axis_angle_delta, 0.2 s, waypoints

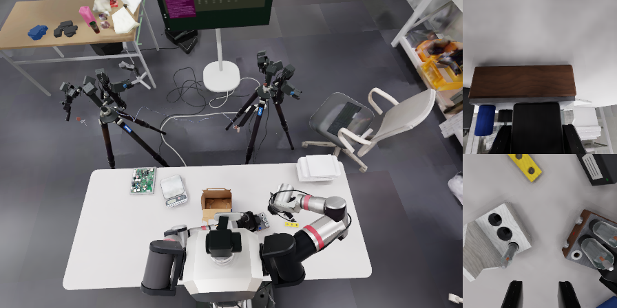R 254 -291 145, -1 0 -100, -63 78 0, 29. L 196 -184 73, 21 -69 -69, 95 30 0, 42. Camera 8 -41 1442, 42 -1 -91, -4 -100 -1

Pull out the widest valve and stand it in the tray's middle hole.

right position: -2.6 2.5 -0.1; rotation: 0.02 0.02 -1.00 11.2; gripper: 3.3
left position: 0.0 0.2 -0.2; rotation: 0.92 0.29 0.26 0.3; gripper: 0.0
